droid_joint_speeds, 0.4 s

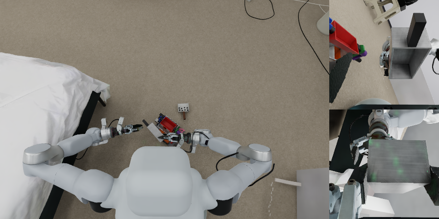R joints -20 42 -65 83 -79 2 63, 296 23 322, 2 99 15, -40 -14 90, 56. L joints 5 -24 78 -88 -109 2 61, 353 121 332, 22 -97 -4, -40 -13 91, 100. Camera 43 -14 1495, 34 0 -94, 1 -100 0

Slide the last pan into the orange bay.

[0.00, 0.00, 0.00, 0.00, 0.00, 0.00, 0.00, 0.58, 0.05, -0.01, 0.02, -0.08, 0.02, -0.09, -0.09, 0.70]
